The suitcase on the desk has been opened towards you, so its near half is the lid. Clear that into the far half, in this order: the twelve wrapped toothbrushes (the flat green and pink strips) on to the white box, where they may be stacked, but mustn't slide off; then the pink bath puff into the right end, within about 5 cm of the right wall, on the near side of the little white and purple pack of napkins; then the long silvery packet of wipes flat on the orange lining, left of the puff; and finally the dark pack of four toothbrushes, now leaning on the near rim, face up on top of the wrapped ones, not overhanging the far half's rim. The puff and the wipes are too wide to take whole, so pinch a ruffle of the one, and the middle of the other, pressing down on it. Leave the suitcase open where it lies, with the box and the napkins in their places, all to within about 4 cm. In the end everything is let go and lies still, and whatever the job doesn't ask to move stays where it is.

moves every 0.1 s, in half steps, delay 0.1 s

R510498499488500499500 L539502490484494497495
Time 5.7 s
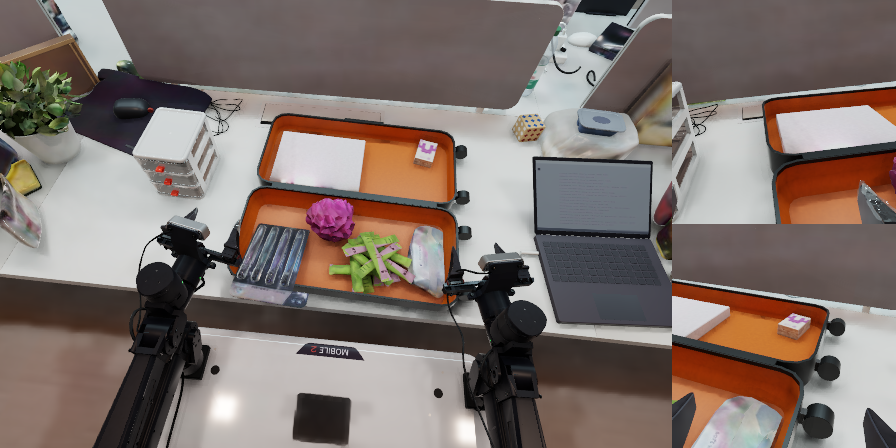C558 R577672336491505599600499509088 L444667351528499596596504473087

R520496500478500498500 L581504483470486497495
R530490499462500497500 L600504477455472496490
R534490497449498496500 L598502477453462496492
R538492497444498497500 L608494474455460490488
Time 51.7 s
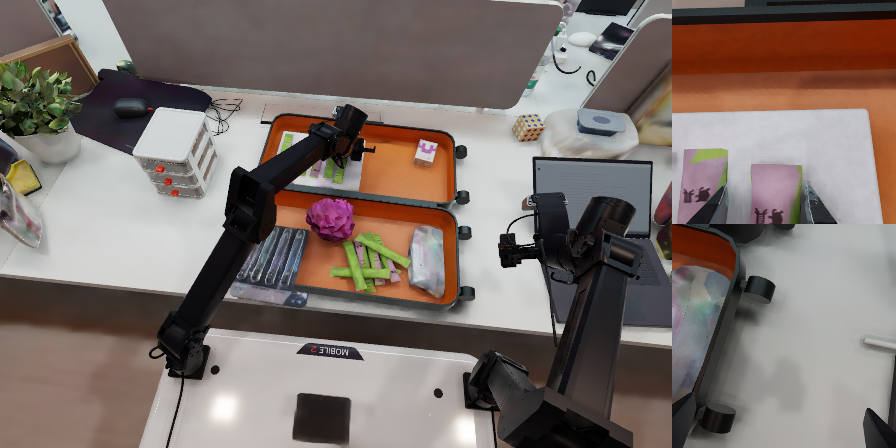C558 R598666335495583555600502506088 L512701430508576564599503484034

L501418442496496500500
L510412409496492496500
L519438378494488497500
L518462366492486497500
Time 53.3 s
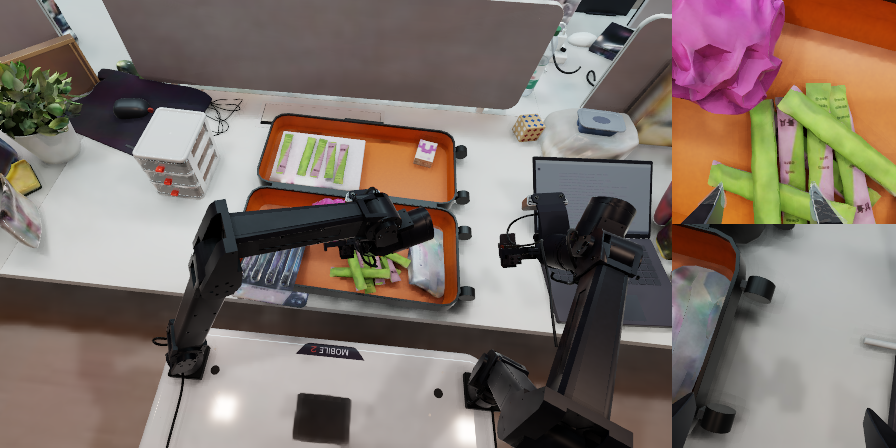C558 R598666335495583555600502506088 L520682339491588546599502515040

L497494438494488501500
L494498474496494500500
L492500497
L494500497
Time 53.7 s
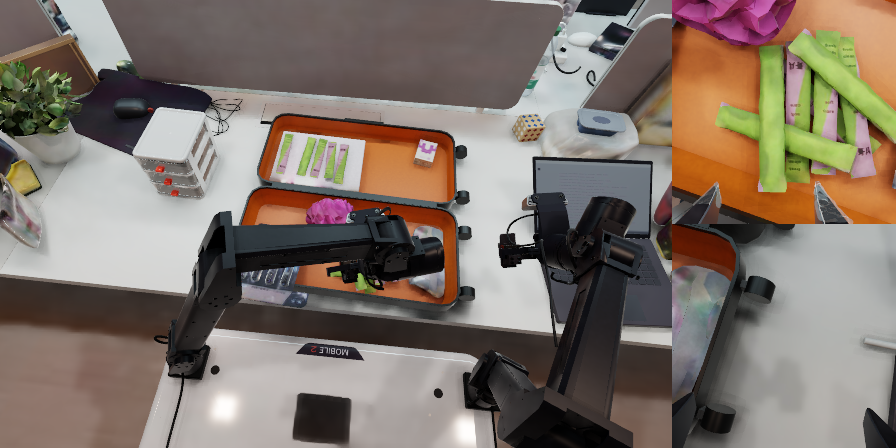C558 R598666335495583555600502506088 L520681332489589544598502520043

L495498494
L495498494
L495498494
L498498496
hold
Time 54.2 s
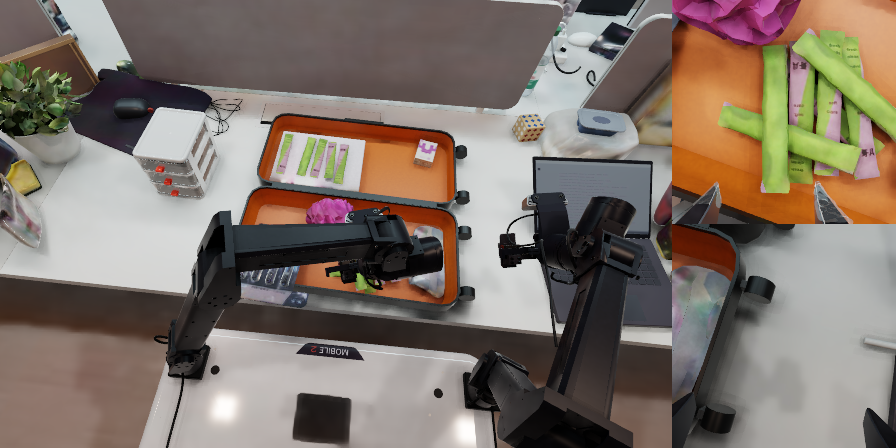C558 R598666335495583555600502506088 L520681331489589543598503520043

hold
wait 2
L492532523501498494500
L484564546503498488500
L486590566505498484500
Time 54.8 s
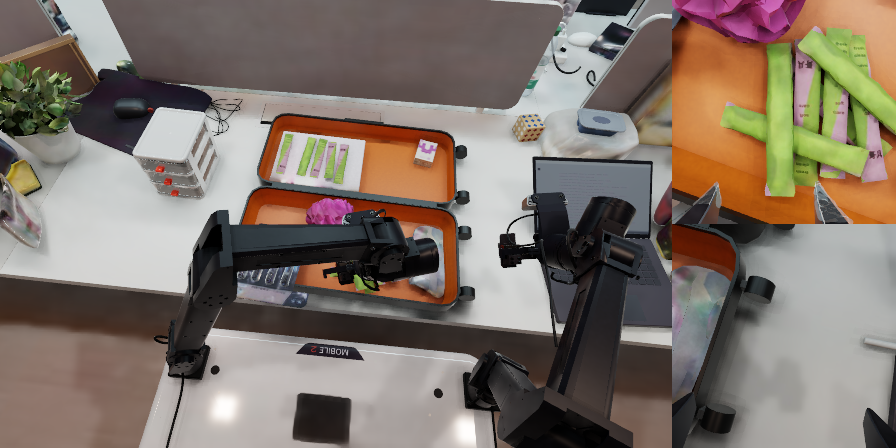C558 R598666335495583555600502506088 L517687334490590543598501522043

L494598571506500477500
L505584558505502484500
L512566547503502488500
L515548533501502494500
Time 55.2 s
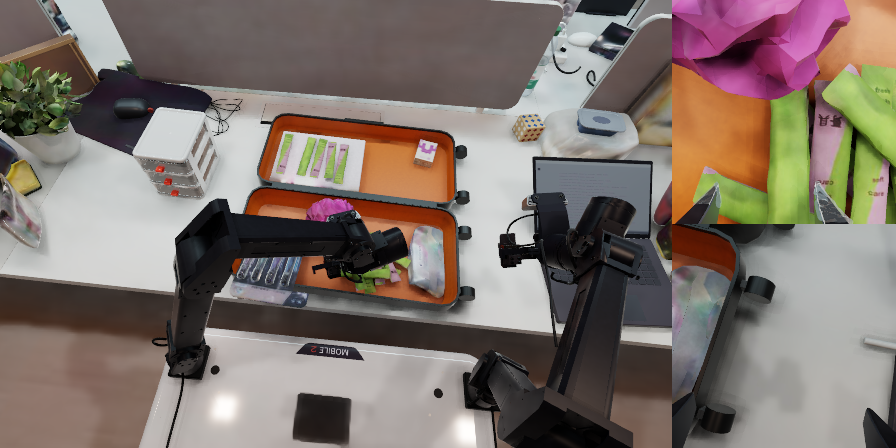C558 R598666335495583555600502506088 L515702345497589545597491523043

L508544523
L505524514502502500460
L503514506500502500460
L498514502500502502470
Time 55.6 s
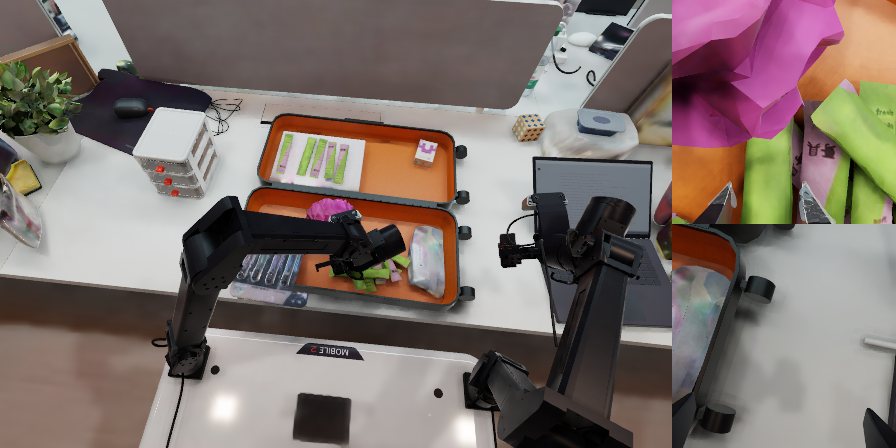C558 R598666335495583555600502506088 L516707348499589546597490523025

L500510502500502502475
L500510502500502502475
L498510500498502502475
L505494493
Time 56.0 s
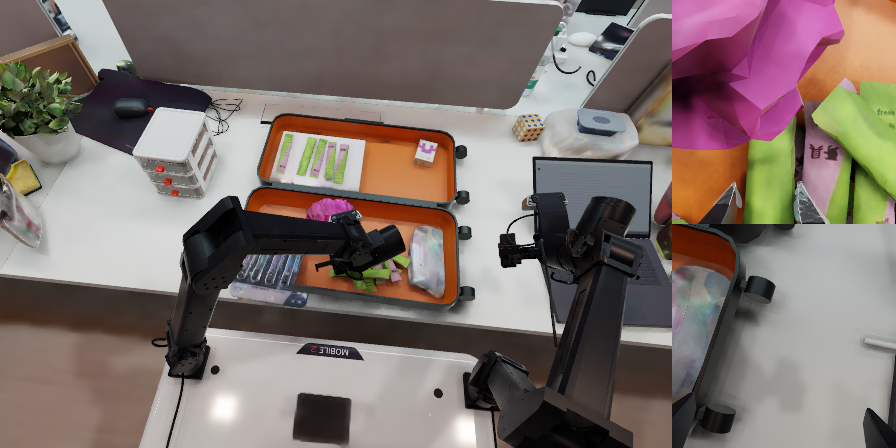C558 R598666335495583555600502506088 L516707348499589546597490522025

L513478485
L511446485
L505420492
L498440500
